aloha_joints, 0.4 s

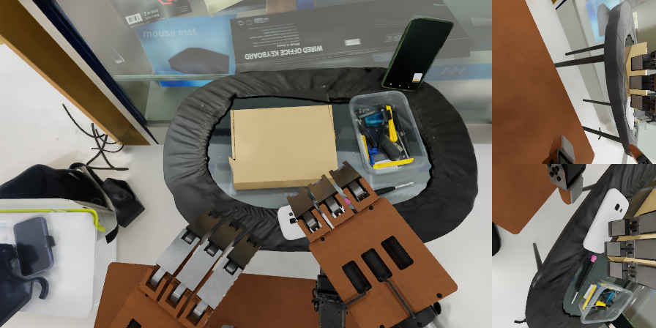R joints 76 -79 -112 -116 -133 -15 118, 333 -164 33, -1 -22 -98, -96 29 -6, 70, tips -132 -44 138, -172 -124 127, -148 -154 131, -124 -180 117. L joints -43 -103 -72 83 -145 -67 -1, 229 20 -16, 14 -25 -96, 96 26 8, 121, tips -132 38 143, -216 178 107, -191 209 105, -161 232 94. Camera 274 -41 565, 36 6 -93, 8 -100 -4
[-0.747, -1.800, -1.258, 1.440, -2.537, -1.168, -0.019, 1.00, -0.132, 0.038, 0.143, -0.216, 0.178, 0.107, -0.191, 0.209, 0.105, -0.161, 0.232, 0.094, 1.325, -1.382, -1.946, -2.023, -2.327, -0.269, 2.054, 0.61, -0.132, -0.044, 0.138, -0.172, -0.124, 0.127, -0.148, -0.154, 0.131, -0.124, -0.180, 0.117]

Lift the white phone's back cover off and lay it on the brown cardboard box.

[-0.747, -1.800, -1.258, 1.440, -2.537, -1.168, -0.019, 1.00, -0.131, 0.038, 0.143, -0.216, 0.177, 0.107, -0.191, 0.209, 0.106, -0.160, 0.232, 0.095, 1.261, -1.375, -1.964, -2.054, -2.342, -0.242, 2.037, 0.60, -0.132, -0.044, 0.139, -0.171, -0.124, 0.128, -0.148, -0.154, 0.130, -0.125, -0.180, 0.117]
